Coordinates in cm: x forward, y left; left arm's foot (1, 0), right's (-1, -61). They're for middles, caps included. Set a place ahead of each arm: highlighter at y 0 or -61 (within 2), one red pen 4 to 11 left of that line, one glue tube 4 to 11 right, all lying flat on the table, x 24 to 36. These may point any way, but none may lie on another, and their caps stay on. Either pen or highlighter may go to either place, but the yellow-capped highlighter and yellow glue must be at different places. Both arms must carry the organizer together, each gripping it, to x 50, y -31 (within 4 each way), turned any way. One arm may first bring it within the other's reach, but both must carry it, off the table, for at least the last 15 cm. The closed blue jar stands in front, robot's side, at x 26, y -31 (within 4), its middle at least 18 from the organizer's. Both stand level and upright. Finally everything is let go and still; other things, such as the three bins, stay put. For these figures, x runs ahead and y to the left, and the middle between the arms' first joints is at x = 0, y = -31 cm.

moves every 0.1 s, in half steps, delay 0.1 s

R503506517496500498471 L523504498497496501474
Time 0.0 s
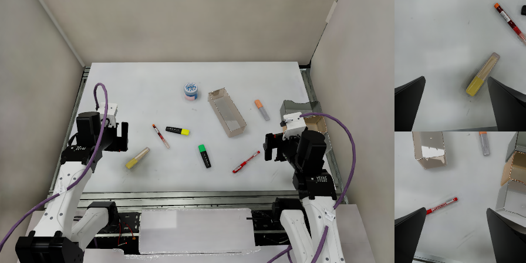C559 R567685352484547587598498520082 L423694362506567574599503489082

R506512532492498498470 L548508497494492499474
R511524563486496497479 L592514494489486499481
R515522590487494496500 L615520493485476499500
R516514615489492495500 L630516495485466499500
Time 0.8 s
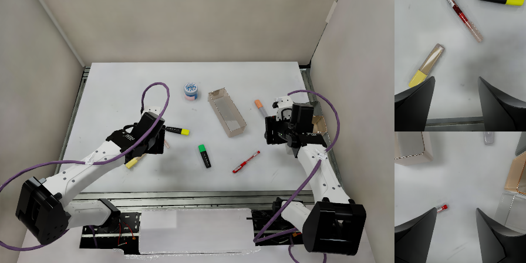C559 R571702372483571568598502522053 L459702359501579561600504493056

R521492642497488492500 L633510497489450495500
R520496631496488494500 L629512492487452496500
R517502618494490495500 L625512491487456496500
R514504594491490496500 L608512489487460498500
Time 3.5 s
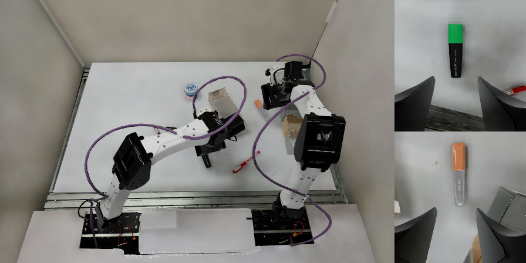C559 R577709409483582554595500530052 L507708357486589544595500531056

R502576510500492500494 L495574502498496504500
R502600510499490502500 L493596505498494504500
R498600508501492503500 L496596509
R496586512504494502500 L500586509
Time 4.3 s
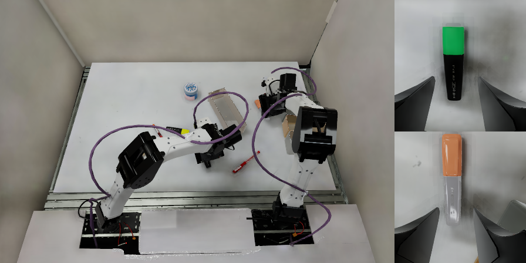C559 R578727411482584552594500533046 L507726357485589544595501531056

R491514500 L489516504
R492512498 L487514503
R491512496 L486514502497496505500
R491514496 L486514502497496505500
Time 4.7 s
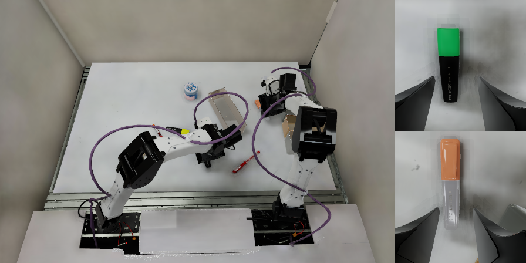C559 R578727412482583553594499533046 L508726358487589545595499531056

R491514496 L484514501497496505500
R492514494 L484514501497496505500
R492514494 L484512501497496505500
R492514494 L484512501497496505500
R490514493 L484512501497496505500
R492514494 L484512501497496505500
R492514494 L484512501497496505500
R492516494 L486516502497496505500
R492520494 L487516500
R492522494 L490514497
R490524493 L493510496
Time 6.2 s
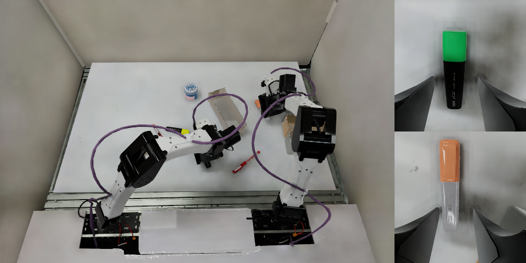C559 R578728412482583553594499534046 L506729358484589543595502533056

R491516491
R491516491
R490516493
R490516493
R490516493
R490516493
R490516493
R490516493
R492514494
R493508496
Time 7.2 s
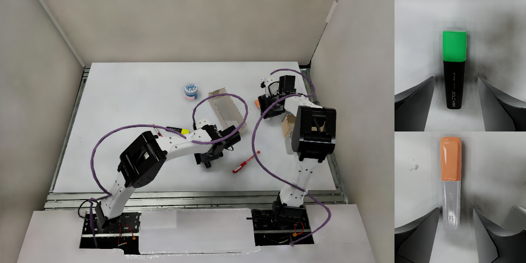C559 R578729411481583553594499534046 L506729358484589543594501533056

R495506497
R496506496
R496506494
R496506494
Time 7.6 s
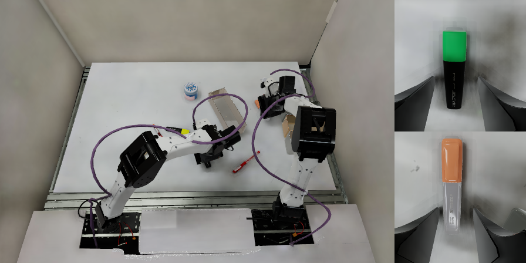C559 R578729412481582554594500534046 L506729358484589543594501533056

R496506494
R498506495
R499506493
R499506493
R496506494
R496506494497500501462 L500500500502502501460
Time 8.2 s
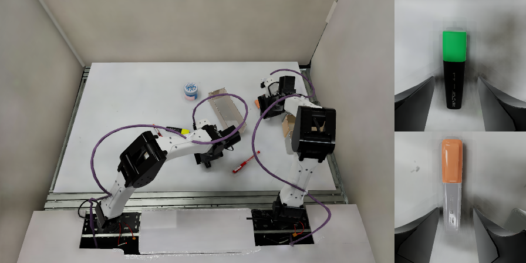C559 R578729412481582554594500534046 L506729358484589543594501533056

R496506494497500501462 L500500500502502501460
R497506492496500503474 L496500500499502502465
R499506493496500503487 L493500496498502504485
R497506492496500503487 L493500496498502504485
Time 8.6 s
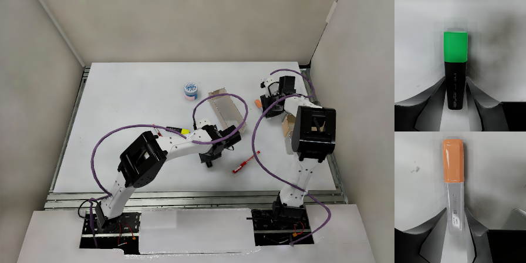C559 R578729412481582554594500535022 L507729359485589544594500533024

R497506492496500503487 L493500496498502504485
R497506492 L493500496
R497506492 L493500496
R497506492 L493500496
R497506492 L493500496
R497506492 L493500496
R499506493 L493500496
R499506493 L493500496
R499506493 L495500497
R497506492 L495500497
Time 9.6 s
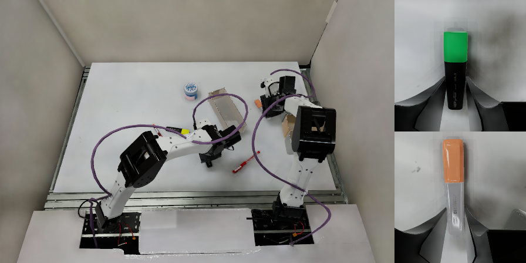C559 R577729412480582554594500535022 L507729359485589544594500533024

R499506493 L496500498
R499506493 L496500498
R499506493 L496500498
R499506493 L496500498
R499506493 L496500498
R499506493 L496500498
R499506493 L496500498
R499506493 L496500498
R498506495 L496500498
R498488495 L496474498
R499472493 L496450498
R500440487496504498490 L471410499499504502490
R501408480498508499490 L454374506502508496490
R506388452500514500490 L416370516505510489490
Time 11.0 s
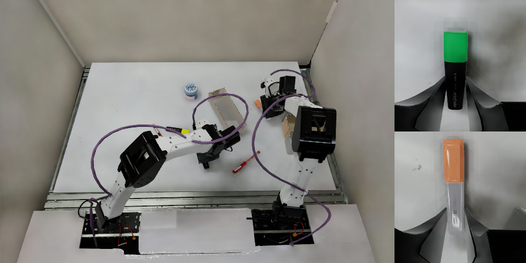C559 R577729410479583552594502535022 L503728357480589541595508531024

R514372436508518497490 L383376524508512484490
R521382417514522494490 L355410522508514484490
R530410399514524494490 L360442526508518484490
R535444394513526493490 L372464528509520482490
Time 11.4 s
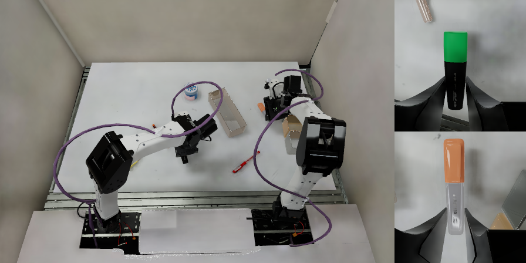C559 R577718397480584550595504530022 L479715357479589540596511528024

R536462395510528494490 L381470533510524480490
R533464402513526493490 L383466538513524478490
R533460411515524492490 L384462541515526478490
R532466422515522492490 L385462543517528479490
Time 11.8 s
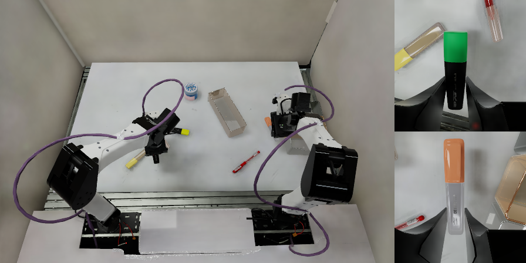C559 R579716376485585551598505520022 L452715357481591537597511523024

R532478427513522491490 L385466543516530481490
R528498438511520492490 L394476543517532484490
R527514446511520492490 L400482544519532485490
R524522470511518492490 L422502544520532487490
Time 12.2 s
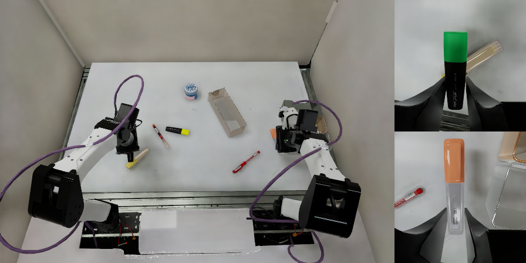C559 R581717361490584553599505512022 L429715359486592536598507519024

R524526492513516491490 L438516548522532487490
R526518520517514488490 L469530549523528489490
R528514534521512488490 L488538552525526490490
R528504543521510488490 L506536556527520491490
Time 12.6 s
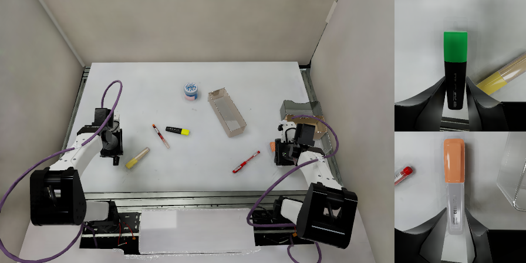C559 R581727352492586550600506507022 L416722358492593535599505510024

R527502545521508488490 L510530556527514491490
R524498541519508489490 L510512561529508492490
R522498531514506489490 L513502560529504492490
R520498523511506492490 L512498548522504491490
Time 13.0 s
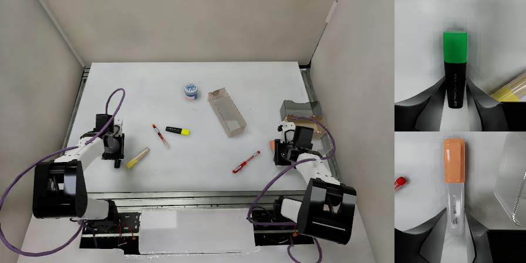C559 R582729356493583555600504506022 L415729359494593537600505504024

R519498516506506492490 L512496539518502491490
R500500500500500500490 L500500500500500500490
R500500500 L500500500
hold
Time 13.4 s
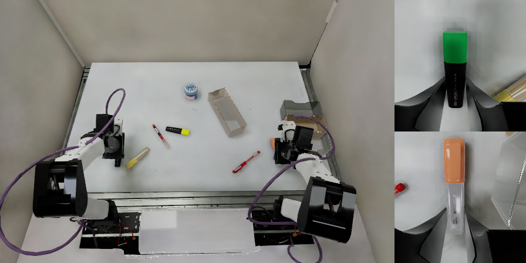C559 R582729357493582557600504506022 L415730360494592539600505504024

hold
hold
R500500500
R500500500500500500490
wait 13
R504492502499502497490 L504490502502500496490
R508484502500504496490 L507482504503502495490
R513488500500506496490 L513484506504502493490
R521492502499506493490 L518486509504502491490
R520494501499506493490 L518490513507502490490
R519498503499506493490 L516492512507502490490
R517498502499506493490 L516492512507500490490
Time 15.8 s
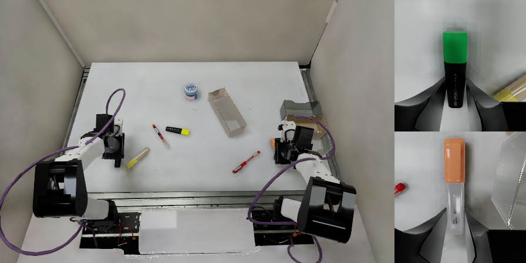C559 R582729357493582557600504506022 L415730359494592538600505504024

R517498502499506493490 L516492512509502491490
R517498502499506493490 L516492512509502491490
R517498502499506493490 L516492512507502490490
R517498502499506493490 L516492512507502490490
R517498502499506493490 L516492512507502490490
R517498502499506493490 L516492512507502490490
R517498502499506493490 L516492512509502491490
R517498502499506493490 L516492512509502491490
R517498502499506493490 L514492512509502491490
R517498502499506493490 L514492512509500491490
R517498502499506493490 L514494512509500491490
R517498502499506493490 L514494512508500493490
R517498502499506493490 L513492513508502493490
R519492503499506493490 L513492513508502493490
R519486503499506493490 L513492513508500493490
R519486503499506493490 L513492513508500493490
R519484503499506493490 L513492513508500493490
R519484503499506493490 L513492513508500493490
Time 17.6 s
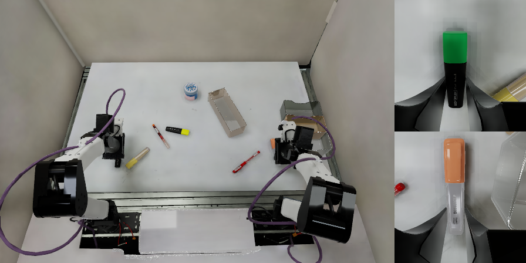C559 R582729357493582557600504506022 L416730359495592538600504503024

R519484503500506491490 L513492513508500493490
R518484504500506491490 L512494512508500493490
R518484504502506492490 L508494511507500495490
R518484504502506492490 L504494511506500496490
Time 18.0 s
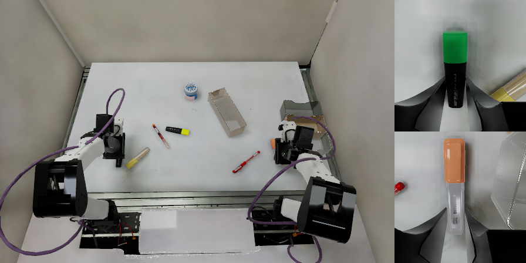C559 R582729357493582557600504506022 L417730360497592539600502503024

R518484504502506492490 L502492510505500498490
R518484504502506492490 L500494509
R518484504502506492490 L498494508
R517484506502504492490 L496494507
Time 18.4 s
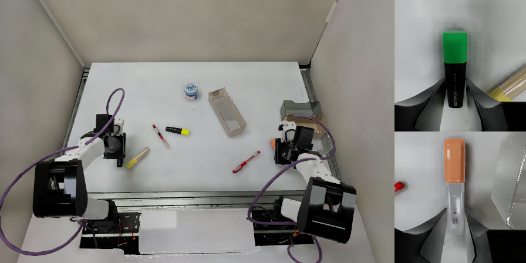C559 R582729356494583556600504505022 L418730360499592539600500502024

R515484510504504493490 L496494509505498503490
R511484514504502496490 L496494509505498503490
R509484518506500496490 L494494508505498503490
R508484520508500497490 L494494508505498503490
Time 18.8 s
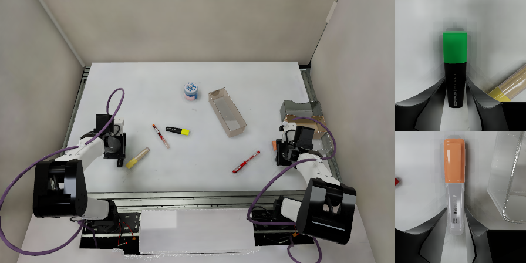C559 R584729355496584554600502503022 L418730360500592539600499502024

R507484521508500497490 L494492508505498503490
R505484521508500497490 L496492509505498503490
R505484521508500497490 L494492508505498503490
R505484521508500497519 L494494508505498503538
R505484521509498496519 L494492508505498503538
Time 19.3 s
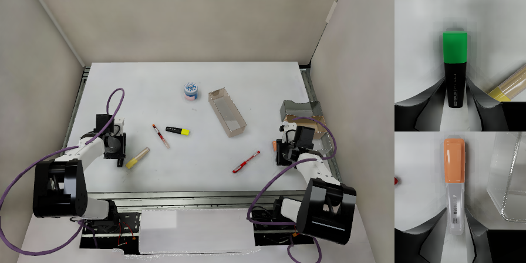C559 R584729355497584553600502503022 L418730360500592539600499502026

R505484522509498496517 L494492508505498503532
R505484522510498498500 L491492509504498504500
R503484521510498498500 L491492509504498504500
R502484523510498498500 L491492509504498504500
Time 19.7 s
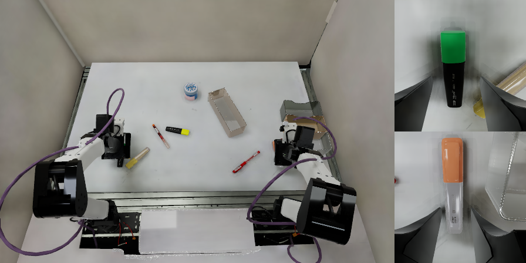C559 R584729354498585553600501502039 L419730360501592539600498502061

R502484523510498498500 L491492509504498504500
R502458523510496498500 L491482509504498504500
R502432523512496499500 L491470509504498504500
R488386530513480500500 L491450509506498505500
R473356531516466499500 L492428512508498506500
R424372536513450502500 L490402520517498506500
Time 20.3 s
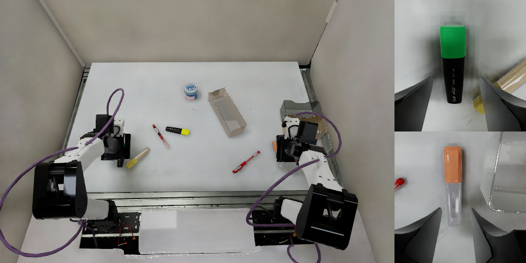C559 R585720357498583555600500504039 L419728358501593537600498502061

R378404535507438504500 L491388522526498506500
R335458536504430506500 L490388515529498505500
R326488541503432508500 L491390509529498505500
R329498551505438507500 L490398506526498506500
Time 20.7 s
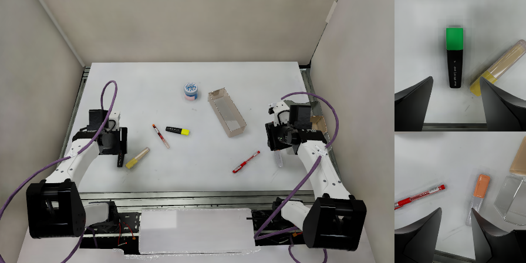C559 R569706362482582555595499533039 L419715360501588547600498502061

R329492565511442510500 L490404506524496505500
R326478581521442512500 L490414497522496504500
R322472588523442516500 L491422491520496505500
R316472587524442519500 L491436482520496505500
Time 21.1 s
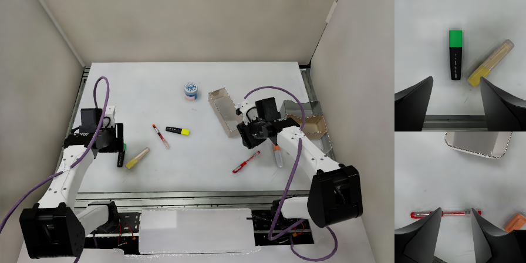C559 R545710367467584542580501560039 L419704359500583556600498502061

R313474584523438521500 L490446479520496505500
R311476580521436521500 L490460479518496504500
R309476575521434521500 L490476479513496504500
R311474571518432522500 L489492481507496504500
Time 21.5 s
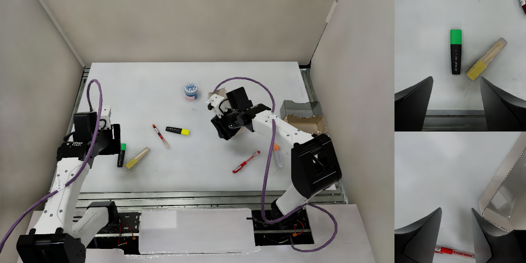C559 R520710377453582533561503579039 L419696355500577564600499501061

R311476560516432521500 L490500484503496504500
R328478549512436521500 L490498493503496504500
R346484535509440518500 L489496499503496504500
R375488518504448515500 L490494502504496504500
